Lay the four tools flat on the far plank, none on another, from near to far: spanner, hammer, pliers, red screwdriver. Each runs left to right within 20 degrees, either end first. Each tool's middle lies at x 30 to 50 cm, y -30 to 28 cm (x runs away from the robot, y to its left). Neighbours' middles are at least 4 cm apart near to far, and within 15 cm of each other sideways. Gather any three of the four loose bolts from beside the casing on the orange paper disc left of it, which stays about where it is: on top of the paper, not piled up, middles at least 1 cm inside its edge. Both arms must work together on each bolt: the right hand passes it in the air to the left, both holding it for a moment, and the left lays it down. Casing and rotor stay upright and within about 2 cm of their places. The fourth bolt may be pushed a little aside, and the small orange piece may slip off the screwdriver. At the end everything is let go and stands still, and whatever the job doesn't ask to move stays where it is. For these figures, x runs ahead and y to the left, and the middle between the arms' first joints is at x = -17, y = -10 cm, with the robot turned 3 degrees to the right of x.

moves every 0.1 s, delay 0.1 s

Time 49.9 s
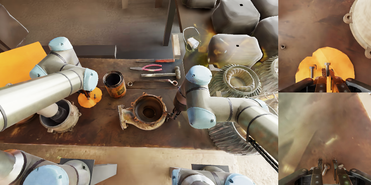C565 R545682301490598486444483419021 L431684330505597475402500482008

L498504499
hold
hold
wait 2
R499505499 L500500500500500500514
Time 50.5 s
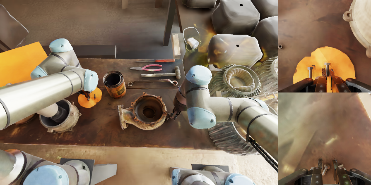C565 R545682301490598486443483419021 L431685330505597474402500482008

R499509499500499500500 L500500500500500500509
R498512498 L500496501500500500509
R498512498 L500493501
R498508499 L500485502
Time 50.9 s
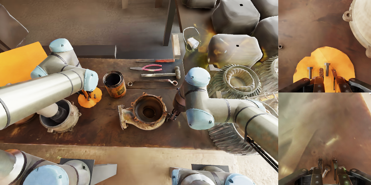C565 R544686300490598486444483419021 L431684330505596474402500482017

R498505500 L499480503
R497501502 L499481503
R496501503 L499487502
R497500502 L500494501
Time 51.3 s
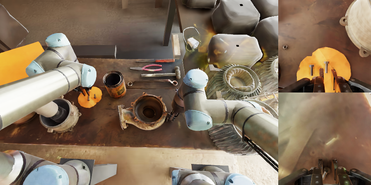C565 R543687300490598486444483419021 L431678331505596474402500482017

L500497501
R500500500 L500500500
R500500500
hold
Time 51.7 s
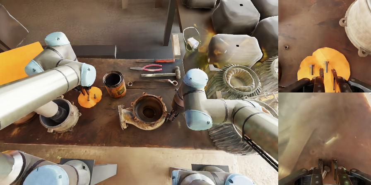C565 R543687301490598486444483419021 L431678331505596474402500482017

hold
hold
hold
R500500501500496500500
R500500502500492500500
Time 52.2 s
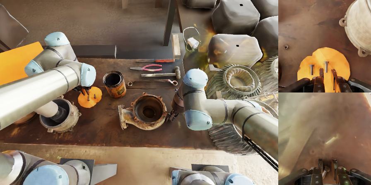C565 R543687300490598486445483418021 L431678331505596474402500482017

R500500502500493500500
hold
R500500501500500500479
R500500501500500500479
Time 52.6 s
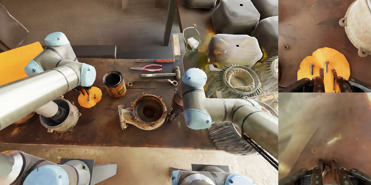C565 R543687301491598485450482415020 L431678331505597474402500482017

R500500501500500500480
R500500500500500500488
R500500500500500500488
R500500500500500500488
R502493501 L501493501
R505486502 L502486502500500499500
